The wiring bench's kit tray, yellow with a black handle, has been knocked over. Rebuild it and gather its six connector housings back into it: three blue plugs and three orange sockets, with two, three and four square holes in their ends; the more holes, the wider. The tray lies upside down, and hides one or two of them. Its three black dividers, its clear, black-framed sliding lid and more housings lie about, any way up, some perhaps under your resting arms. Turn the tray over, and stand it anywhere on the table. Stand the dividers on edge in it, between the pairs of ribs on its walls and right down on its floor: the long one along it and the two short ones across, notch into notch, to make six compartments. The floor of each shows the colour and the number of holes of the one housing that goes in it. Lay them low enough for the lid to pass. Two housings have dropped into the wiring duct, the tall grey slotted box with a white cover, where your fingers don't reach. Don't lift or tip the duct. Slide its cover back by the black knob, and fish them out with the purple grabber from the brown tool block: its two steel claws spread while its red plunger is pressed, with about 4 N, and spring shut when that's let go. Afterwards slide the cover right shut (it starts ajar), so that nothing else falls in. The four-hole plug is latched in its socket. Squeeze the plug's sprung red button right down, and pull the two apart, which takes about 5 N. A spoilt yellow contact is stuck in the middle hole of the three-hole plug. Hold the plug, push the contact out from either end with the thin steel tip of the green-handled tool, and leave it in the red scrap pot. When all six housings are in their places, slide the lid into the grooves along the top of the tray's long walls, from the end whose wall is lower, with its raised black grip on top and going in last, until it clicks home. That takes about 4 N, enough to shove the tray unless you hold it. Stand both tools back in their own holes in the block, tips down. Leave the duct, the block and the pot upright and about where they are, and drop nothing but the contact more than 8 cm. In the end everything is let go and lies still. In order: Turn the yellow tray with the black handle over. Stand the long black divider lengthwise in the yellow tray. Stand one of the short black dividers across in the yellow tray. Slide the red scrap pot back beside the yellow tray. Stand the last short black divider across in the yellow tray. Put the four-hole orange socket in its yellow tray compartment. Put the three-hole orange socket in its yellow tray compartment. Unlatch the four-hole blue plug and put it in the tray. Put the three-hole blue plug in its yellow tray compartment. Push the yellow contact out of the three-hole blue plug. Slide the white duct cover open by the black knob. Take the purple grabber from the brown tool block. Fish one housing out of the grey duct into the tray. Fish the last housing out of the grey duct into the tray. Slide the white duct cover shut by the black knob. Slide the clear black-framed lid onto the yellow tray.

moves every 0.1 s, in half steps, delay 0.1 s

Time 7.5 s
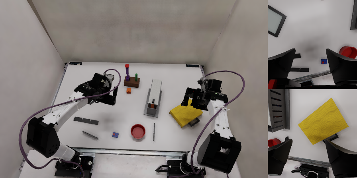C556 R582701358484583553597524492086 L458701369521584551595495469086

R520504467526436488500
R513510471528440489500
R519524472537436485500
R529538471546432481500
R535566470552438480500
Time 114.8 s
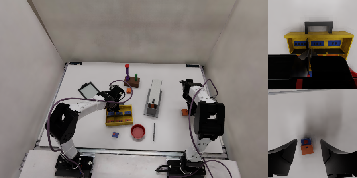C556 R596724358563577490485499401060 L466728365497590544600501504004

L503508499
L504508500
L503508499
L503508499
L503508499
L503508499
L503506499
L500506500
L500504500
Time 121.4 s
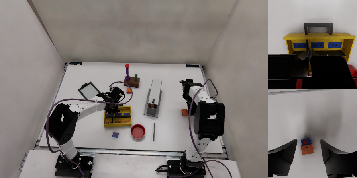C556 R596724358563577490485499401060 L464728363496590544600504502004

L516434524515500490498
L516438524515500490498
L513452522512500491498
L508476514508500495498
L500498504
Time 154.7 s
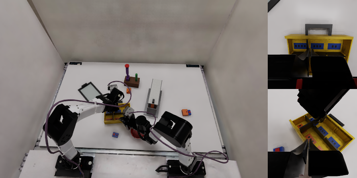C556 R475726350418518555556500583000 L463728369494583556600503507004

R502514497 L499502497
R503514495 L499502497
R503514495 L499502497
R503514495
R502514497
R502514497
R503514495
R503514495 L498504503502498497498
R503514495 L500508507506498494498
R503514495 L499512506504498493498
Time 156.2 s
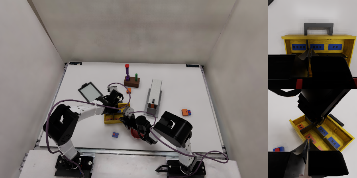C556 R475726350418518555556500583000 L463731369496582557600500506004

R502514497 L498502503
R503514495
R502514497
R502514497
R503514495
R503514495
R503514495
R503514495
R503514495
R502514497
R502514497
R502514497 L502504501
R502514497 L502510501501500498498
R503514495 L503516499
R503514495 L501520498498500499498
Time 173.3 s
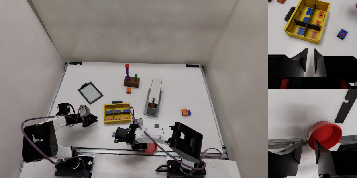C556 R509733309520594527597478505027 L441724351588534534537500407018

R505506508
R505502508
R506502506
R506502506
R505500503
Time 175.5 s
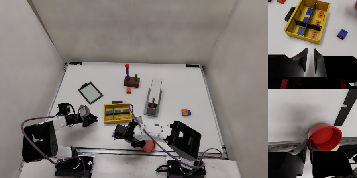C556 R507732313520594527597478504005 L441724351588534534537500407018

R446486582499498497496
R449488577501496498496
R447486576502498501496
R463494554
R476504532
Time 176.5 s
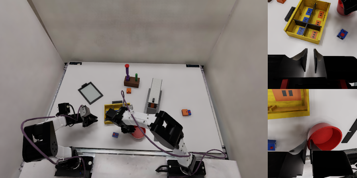C556 R495734331521594526597478503005 L441724351588534534537500407018

R490490505
R493492503
R498496499
hold
hold
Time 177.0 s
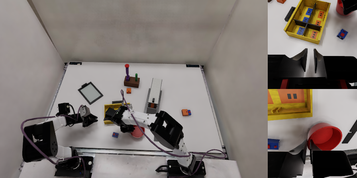C556 R493733332519594527598479503005 L441724351588534534537500407018

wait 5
R502504497
R501508494
R503512490
R503512490
R505512491
R506510490
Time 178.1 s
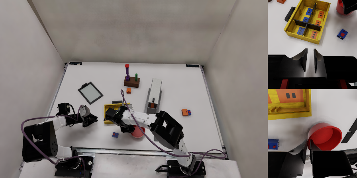C556 R494733332520594527598478503005 L441724351588534534537500407018

R505510491
R506510490
R506510490
R502508492
R498502496
R494500499
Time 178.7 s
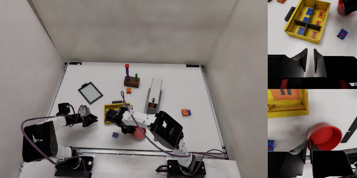C556 R495734331522594526597476504005 L441724351588534534537500407018

R494500499
R496500500501502505520
R496500500501502505520
R496500500501502505517
R492492502
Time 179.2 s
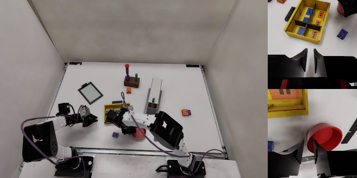C556 R496735330522594527597476504023 L441724351588534534537500407018

R493488500
R496488500
R497488498
R497490498
R498494499
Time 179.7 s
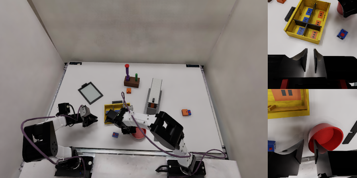C556 R495735331520594528598478503023 L441724351588534534537500407018

hold
hold
hold
R501476498498498496500
R502452497499500495500
R504432498498500496500
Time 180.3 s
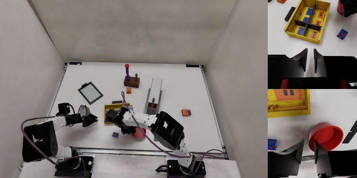C556 R494733331519594528598479503023 L441724351588534534537500407018

R509424496499500497500
R535420496501502503500
R554418495502504508500
R589434495504508512514
R617456496506510513514
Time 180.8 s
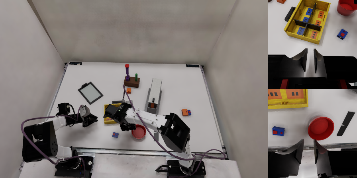C556 R495717330513594530599485502025 L441724351588534534537500407018

R622488499505510510523
R600508504505508510514
R584530511510504515510
R585546514513504517500
R583578513514504515500
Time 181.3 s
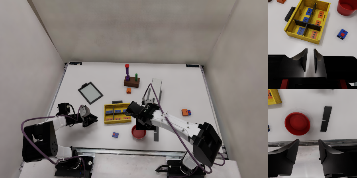C556 R518712328508594533600494493049 L441724351588534534537500407018

R571596517515504514500
R554604511509502508500
R546602505503502502500
R523566509
R505536515505498503500
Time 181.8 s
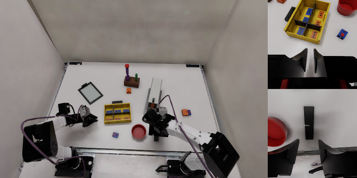C556 R534728325507594535599497487049 L441724351588534534537500407018

R494514517507496504500
R496512514505498503500
R501514510
R503514507
R505516503
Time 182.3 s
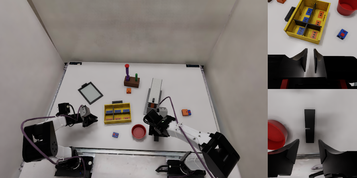C556 R533730327505593538599500487049 L441724351588534534537500407018

R507514500
R505510499
R504508498
R501504498
hold
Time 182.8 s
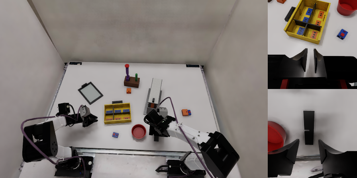C556 R533731327505592538599500488049 L441724351588534534537500407018

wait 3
R499510502
R497518505502500501500
R496524507
R496520507
R496514507
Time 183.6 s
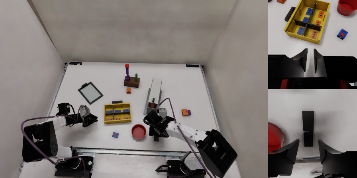C556 R534734327506593537599499488049 L441724351588534534537500407018

R497514505
R499516502
R503518499500500500500
R502516501
R499510502
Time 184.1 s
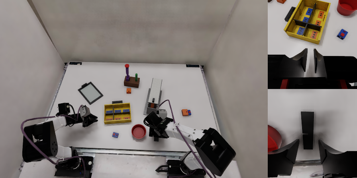C556 R534737327505593537599499488049 L441724351588534534537500407018

R498504503
hold
hold
hold
R499500502500500500460
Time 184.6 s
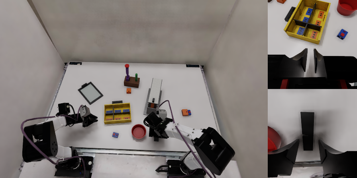C556 R534738327505593537599499488049 L441724351588534534537500407018

R499500502500500500460
R500500500500500500461
R500500500500500500474
R500500500500500500474
R500500500500500500474
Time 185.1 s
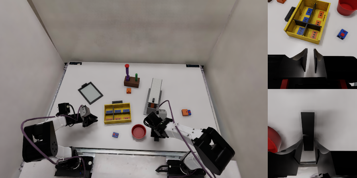C556 R534738327505593537599499488027 L441724351588534534537500407018

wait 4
R502478501 L509500489479498504500
R501456498498498499490 L520500479458496507500
R497432501499490502490 L534488474437492516500
R489412503501482503490 L546478470421490523500
R470406510507462509490 L553472466413486532500
R459410510508446510490 L552470464409480539500
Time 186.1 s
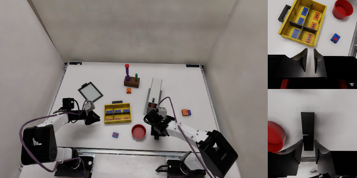C556 R532731328502593538600501492027 L447720350585546526536484408018

R451420512513430510490 L551472458410472549505
R442422514517422510490 L548472454411466554505
R438428518526418511490 L548476454418458563505
R431432522532416512490 L546474458424454569500
R425436525538414514490 L549470462441452572500
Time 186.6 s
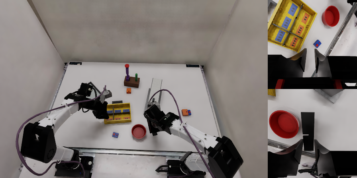C556 R526720331483590540595505530027 L462709347569572507550460423023

R418438528544414517490 L550464467453452570500
R418442528546416516490 L543470475470460557500
R419444526548418517490 L539476482483470544500
R427454521546424516490 L512496488488478532500
R432462515545430515490 L495508492493484524500
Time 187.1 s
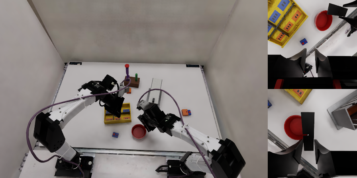C556 R516714336459580544572499570027 L476699343546589501572464440023

R439466512543438514490 L486514496494488517500
R442464512541444513490 L486514496496492514500
R441458513545446515490 L490512497496494511500
R440454515547448514490 L492512498497496510500
R433454514556442515490 L494510499498498508500
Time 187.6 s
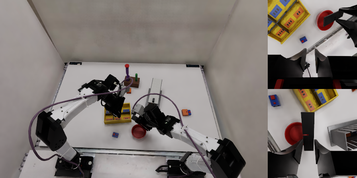C556 R509713338443571542546485588027 L476700343540592502577468445023

R429450513564438518490 L498506499
R425448513570434519490
R423446515573434518490
R421442515576434520490 L503498502
R421446515577434519490 L501498503
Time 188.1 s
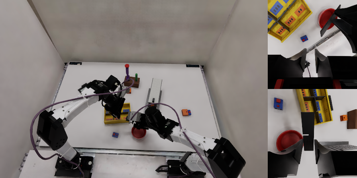C556 R501711341427556540517458589027 L475701343537593501578470446023

R424452510580436518490
R427450510582438519490
R429448509585442521490
R432446508587444522490
R438452507583450522490
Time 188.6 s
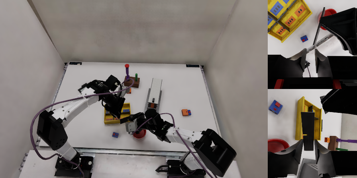C556 R491712343413540530491428568027 L475701343537593501578470446023

R443458505580454522490
R456468506563464519490
R466478503547472514490
R478470498532482512490
R483464497522488513490
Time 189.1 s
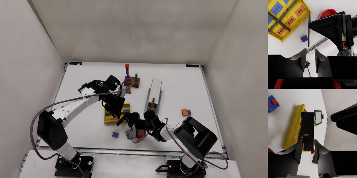C556 R484715345407529521482410540027 L475701343537593501578470446023

R489464496514490511490
R490470494510492511490
R492478493507494509490
R492480493505494508490
R494484494504496505490
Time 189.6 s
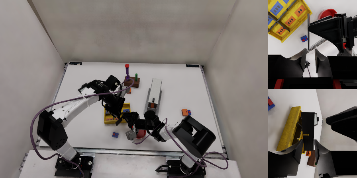C556 R482712345405524520484407533027 L475701343537593501578470446023

R496490495
R498494496
R499496497
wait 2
L509510501501500498500
L515520502501500494500
L516530500
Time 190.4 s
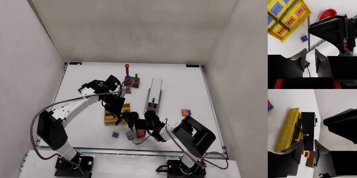C556 R482711345404522519484406532027 L475701343537593502578470446023

L515540495
R499496502 L509538489
L507536488
L507532488
L504536486
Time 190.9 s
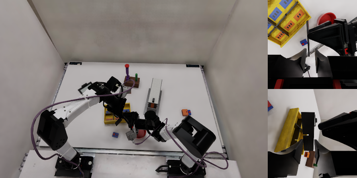C556 R482710345404522519485406531027 L477704344540592503577469444023

L501536482493498503500
L501534482493498503500
L501534482493498503500
L499534483493498503500
L498532485493498503500
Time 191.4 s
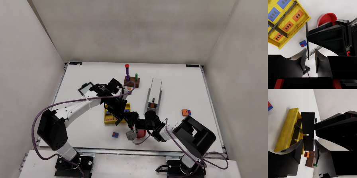C556 R482710345404522519485406531027 L478707343540592503577468444023

L497526486495498504500
L497524486495498504500
L497522486495498504500
L497522486495498504500
L496518488495498504500
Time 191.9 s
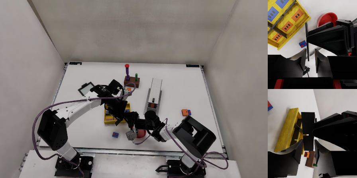C556 R482710345404522519485406531027 L478708342539592502577468445023

L497510493
L498504499
hold
hold
L499502502500500500477
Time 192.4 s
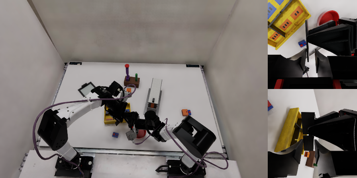C556 R482710345404522519484406532027 L478710341539592501578468446023

L497500501500500500477
L497500501500500500486
hold
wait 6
R500498500501500503518
R500498500501500503518
